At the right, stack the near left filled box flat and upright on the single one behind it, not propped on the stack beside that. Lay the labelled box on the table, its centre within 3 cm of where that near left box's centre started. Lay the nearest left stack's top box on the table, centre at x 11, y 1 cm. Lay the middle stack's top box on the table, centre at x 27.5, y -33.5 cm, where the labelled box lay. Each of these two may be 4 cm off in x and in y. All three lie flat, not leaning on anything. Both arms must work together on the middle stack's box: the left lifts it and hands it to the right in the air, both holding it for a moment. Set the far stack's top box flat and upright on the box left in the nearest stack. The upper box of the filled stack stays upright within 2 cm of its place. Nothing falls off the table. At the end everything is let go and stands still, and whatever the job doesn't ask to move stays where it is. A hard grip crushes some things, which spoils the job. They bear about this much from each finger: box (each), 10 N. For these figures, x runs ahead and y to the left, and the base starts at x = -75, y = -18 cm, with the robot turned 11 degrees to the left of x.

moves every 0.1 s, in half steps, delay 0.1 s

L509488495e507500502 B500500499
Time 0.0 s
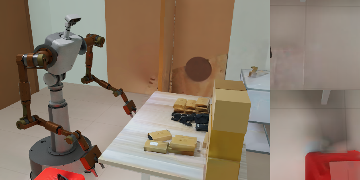C520 R447777608548586482465500406084e333702647 L505785827547587483466500406084e397699870 E500542

R495504504 L532456484496504500500e523504504
R497504503 L558416472493510498500e543506507
R499502503 L573376454490516497500e564508511
L570342436488524496500e580506513
R496502501 L553318425485534495500e588502514
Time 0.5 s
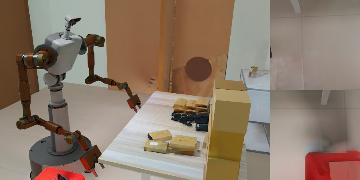C520 R447777608548586482465500406084e333702647 L518759818544585472455494411084e409699872 E500542

L530304421486542492500e593498515
L500300425490550491500e597494515
L472314440494556489500e592488513
L454336455497556486500e583486512
L448368470501550485500e568486511
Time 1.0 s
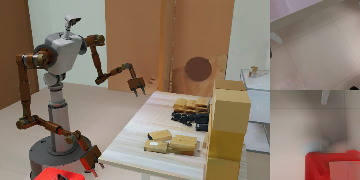C520 R447777608547586482465500406084e333702647 L515711800531580448418494443084e431698876 E500542

L454408485504538488500e551488507
L472446493502522493500e531492503
L492480496499508496500e509498501
L499494498
hold
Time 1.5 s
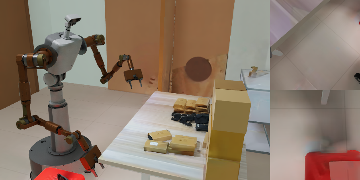C520 R447777608547586482465500406084e332702646 L508698798525579444409500459084e440696877 E500542

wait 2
L502496499
hold
R498490488500502500500e499500496
R493458458501506497500e494498483
R487416419502512495500e489496466
R479376391502514493500e486492452
R465342381501514491500e482488440
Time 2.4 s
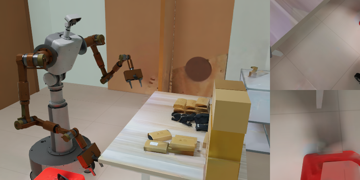C520 R445760593549585480458503409084e331701640 L508698798525579444409500459084e440696877 E500542

R454320387498510490500e479484433
R446312405497506491500e479482431
R441312426495502491500e481480432
R439328450491500493500e482478439
R443360474490498495500e481480447
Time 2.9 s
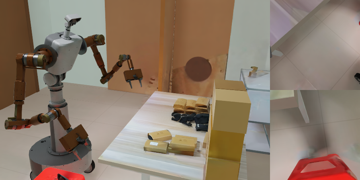C520 R431715571554581476454504411084e327697625 L508698798525579444409500460084e440696877 E500542

R454398485490496497500e485482461
R472440493493498498500e492490477
R489480500e497496491
R498498501
hold
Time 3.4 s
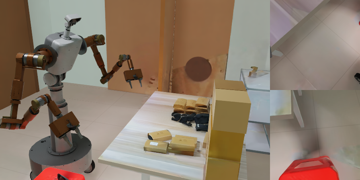C520 R423696569556578471455499410084e324694617 L508698798525579444409500460084e440696877 E500542

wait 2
B505500502
B510500503
B515501505
B518501505
B519501506
B519501506
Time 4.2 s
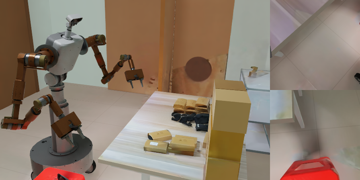C520 R428696568556578472456499410084e328694616 L511698797525579444409500459084e443696876 E500542

B519501506
B519502507
B519502506
B519502506
B518502507
